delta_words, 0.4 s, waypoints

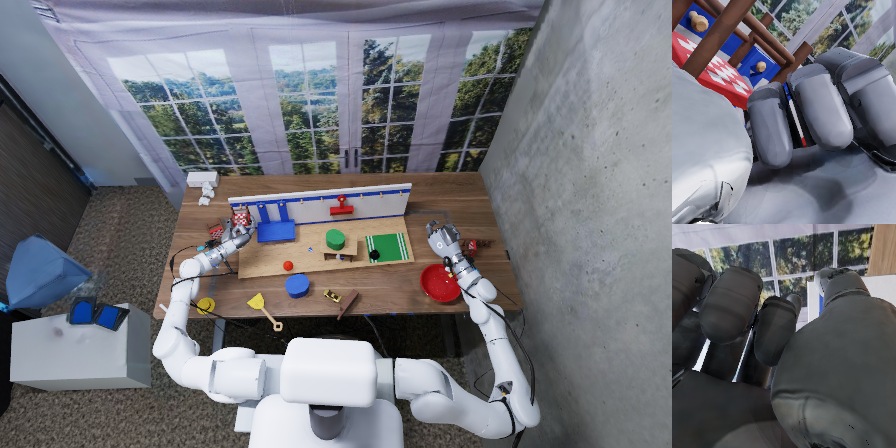R 381 1107 724, 31 27 91, 63 66 -42, 19, tips -53 -144 241, -51 -169 241, -21 -128 155, -1 -126 152, 16 -134 143. L -377 1185 814, -10 -30 95, 99 -5 9, 62, tips -79 138 218, -80 213 216, -33 154 119, -11 157 116, 4 170 108. Camera 1381, 0 83 55, 100 0 0

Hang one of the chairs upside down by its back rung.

R right 0 open 2t500500500i500500500 L left 3 away 8 tipaway 0 close 42t500500500i500501500
